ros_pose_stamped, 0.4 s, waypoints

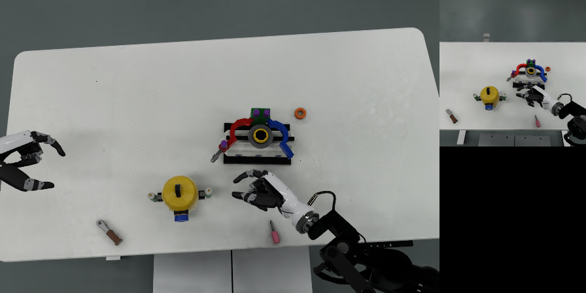R 330 -7 115, 22 96 15, 85 -11 -51, 29, tips -42 125 188, -45 174 205, -49 122 152, -69 128 142, -89 134 133. L 348 347 220, -23 -83 -51, 97 -14 -20, 60, tips 37 84 198, 40 174 210, 44 111 155, 65 115 148, 87 119 142. Camera 158 27 959, 30 0 -95, 0 -100 0
right_pose: {position: {x: 0.3302, y: -0.0065, z: 0.1146}, orientation: {x: -0.599, y: -0.254, z: -0.445, w: 0.616}}
right_gripper: {position: 0.0295}
right_thumb: {thumb_x: -0.0417, thumb_y: 0.1248, thumb_z: 0.1878}
right_index: {index_x: -0.0446, index_y: 0.1738, index_z: 0.2050}
right_middle: {middle_x: -0.0493, middle_y: 0.1218, middle_z: 0.1515}
right_ring: {ring_x: -0.0689, ring_y: 0.1280, ring_z: 0.1417}
right_little: {little_x: -0.0887, little_y: 0.1344, little_z: 0.1328}
left_pose: {position: {x: 0.3484, y: 0.3468, z: 0.2196}, orientation: {x: 0.624, y: 0.603, z: -0.426, w: 0.255}}
left_gripper: {position: 0.0598}
left_thumb: {thumb_x: 0.0370, thumb_y: 0.0837, thumb_z: 0.1981}
left_index: {index_x: 0.0399, index_y: 0.1744, index_z: 0.2100}
left_middle: {middle_x: 0.0438, middle_y: 0.1114, middle_z: 0.1549}
left_ring: {ring_x: 0.0655, ring_y: 0.1153, ring_z: 0.1484}
left_little: {little_x: 0.0870, little_y: 0.1186, little_z: 0.1422}

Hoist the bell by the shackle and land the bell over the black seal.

right_pose: {position: {x: 0.3318, y: -0.0130, z: 0.1134}, orientation: {x: -0.615, y: -0.206, z: -0.442, w: 0.620}}
right_gripper: {position: 0.0354}
right_thumb: {thumb_x: -0.0417, thumb_y: 0.1256, thumb_z: 0.1876}
right_index: {index_x: -0.0447, index_y: 0.1729, index_z: 0.2050}
right_middle: {middle_x: -0.0492, middle_y: 0.1218, middle_z: 0.1514}
right_ring: {ring_x: -0.0689, ring_y: 0.1280, ring_z: 0.1416}
right_little: {little_x: -0.0887, little_y: 0.1344, little_z: 0.1327}
left_pose: {position: {x: 0.3485, y: 0.3469, z: 0.2197}, orientation: {x: 0.624, y: 0.603, z: -0.427, w: 0.254}}
left_gripper: {position: 0.0633}
left_thumb: {thumb_x: 0.0370, thumb_y: 0.0838, thumb_z: 0.1981}
